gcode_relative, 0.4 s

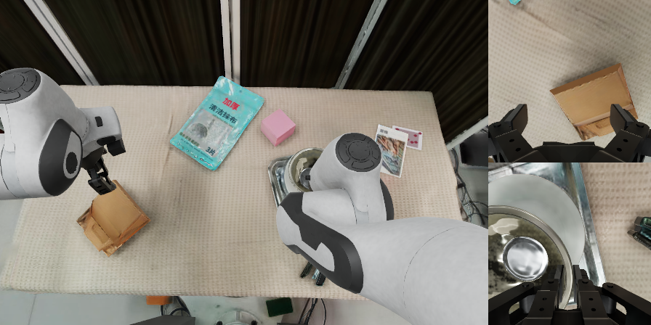R 417 -186 106, 7 -1 -100, -100 -3 -7, 10. L 423 303 191, 0 0 -100, -90 -43 0, 85. Camera 183 -21 892, 37 2 -93, 6 -100 1

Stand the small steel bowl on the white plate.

T1 G91 G1 X5.7 Y-10.8 Z-4.5 A0.0 B0.0 C0.0 S0.4
T2 G91 G1 X0.0 Y0.0 Z0.0 A0.0 B0.0 C0.0 S84.5
